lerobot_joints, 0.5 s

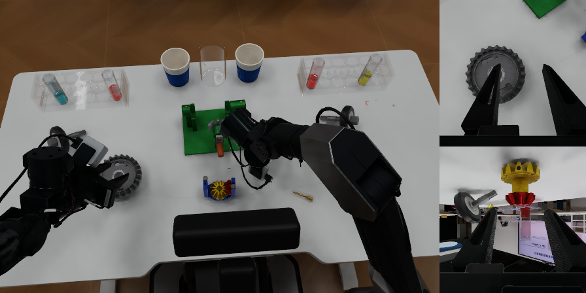R joints 40 128 -87 34 -50 -106, 400 -164 62, 60 -48 -64, 64 77 2, 50. L joints -12 79 -33 -6 -18 15, 287 222 139, 63 -44 -65, -57 -82 0, 42. Camera -31 16 819, 47 -2 -88, -7 -100 -1
{"right_j1.pos": 40.5, "right_j2.pos": 127.8, "right_j3.pos": -87.1, "right_j4.pos": 33.7, "right_j5.pos": -50.4, "right_j6.pos": -106.2, "right_grip.pos": 53, "left_j1.pos": -12.0, "left_j2.pos": 79.0, "left_j3.pos": -33.1, "left_j4.pos": -5.9, "left_j5.pos": -18.0, "left_j6.pos": 14.6, "left_grip.pos": 45}

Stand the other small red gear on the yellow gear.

{"right_j1.pos": 39.3, "right_j2.pos": 128.4, "right_j3.pos": -86.0, "right_j4.pos": 30.1, "right_j5.pos": -49.7, "right_j6.pos": -109.1, "right_grip.pos": 53, "left_j1.pos": -11.9, "left_j2.pos": 78.8, "left_j3.pos": -32.8, "left_j4.pos": -6.3, "left_j5.pos": -17.8, "left_j6.pos": 14.6, "left_grip.pos": 43}
